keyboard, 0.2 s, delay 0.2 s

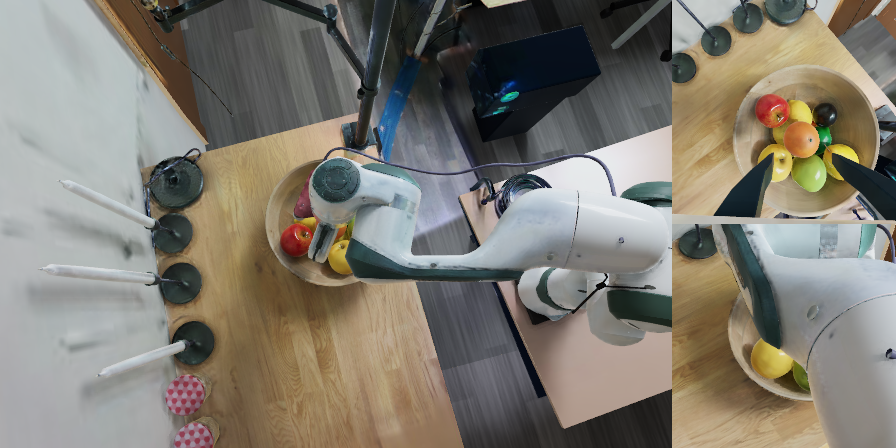R -3 919 166, -1 100 -2, 38 2 93, 85. Camera 1107, 0 98 18, 100 0 0

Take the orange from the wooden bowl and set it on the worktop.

> w1
